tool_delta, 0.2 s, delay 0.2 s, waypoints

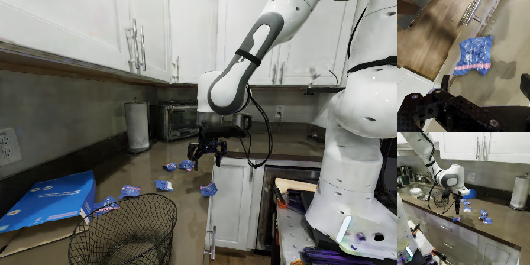R 35 272 561, -1 100 -2, -93 -1 -37, 88. Camera 365, 0 23 97, 100 -1 0

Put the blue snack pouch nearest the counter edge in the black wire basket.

R497499506501498503500
